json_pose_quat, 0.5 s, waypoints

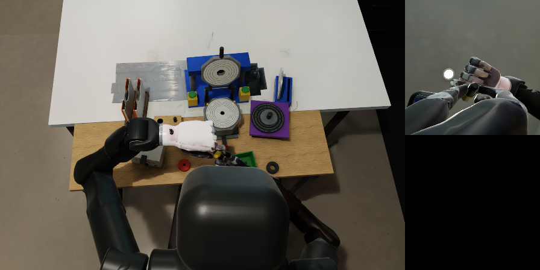R 327 -1 273, 24 33 91, 33 86 -40, 13, tips -19 89 180, -20 123 189, -27 87 128, -44 92 126, -64 97 121. L 304 10 301, -12 -52 -85, 8 -86 51, 31, tips -2 102 164, -4 156 169, 13 111 115, 30 104 112, 46 110 111. Camera -16 42 1180, 40 1 -92, 5 -100 1
{"right": {"position": [0.327, -0.001, 0.273], "rotation": [0.959, -0.191, 0.090, -0.188], "gripper": 0.013, "thumb": [-0.019, 0.089, 0.180], "index": [-0.020, 0.123, 0.189], "middle": [-0.027, 0.087, 0.128], "ring": [-0.044, 0.092, 0.126], "little": [-0.064, 0.097, 0.121]}, "left": {"position": [0.304, 0.010, 0.301], "rotation": [0.266, 0.961, 0.022, -0.068], "gripper": 0.031, "thumb": [-0.002, 0.102, 0.164], "index": [-0.004, 0.156, 0.169], "middle": [0.013, 0.111, 0.115], "ring": [0.030, 0.104, 0.112], "little": [0.046, 0.110, 0.111]}}

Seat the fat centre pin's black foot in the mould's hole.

{"right": {"gripper": 0.000}, "left": {"position": [0.304, 0.010, 0.299], "rotation": [0.265, 0.961, 0.023, -0.069], "gripper": 0.000, "thumb": [-0.002, 0.107, 0.162], "index": [-0.004, 0.148, 0.168]}}
